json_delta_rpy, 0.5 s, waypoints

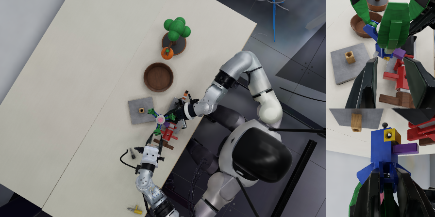R 277 56 136, 54 63 -56, -77 64 -3, 16. L 269 142 162, 27 -85 -45, -94 -34 8, 26. Camera 293 65 1083, 2 -3 -100, -83 -56 0

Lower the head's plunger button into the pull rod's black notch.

{"right": {"position": {"x": -0.2, "y": 0.2, "z": -0.1}, "rotation": {"roll": 0.0, "pitch": 0.0, "yaw": 0.1}, "grip": 0.06}, "left": {"position": {"x": 0.7, "y": 2.7, "z": -0.3}, "rotation": {"roll": 0.2, "pitch": 0.0, "yaw": 0.4}}}
